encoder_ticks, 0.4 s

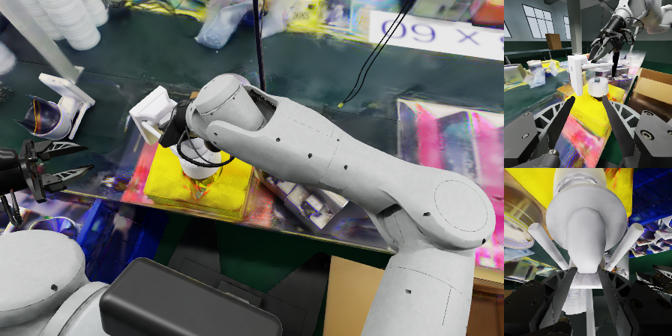R joints -6 -81 3 -96 -82 -47 17, 356 263 272, 14 69 -71, -96 26 6, 40. L joints 46 36 15 -104 -89 -48 -59, 210 408 255, 73 -62 -29, -65 -76 1, 54. Camera 115 -32 818, 35 14 -93, 38 -92 0
1976,1128,2082,952,1115,1518,2236,40,2568,2452,2222,864,1037,1499,1377,54

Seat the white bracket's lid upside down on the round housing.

2030,1116,2018,973,1101,1550,2192,0,2536,2458,2233,864,1045,1508,1376,54
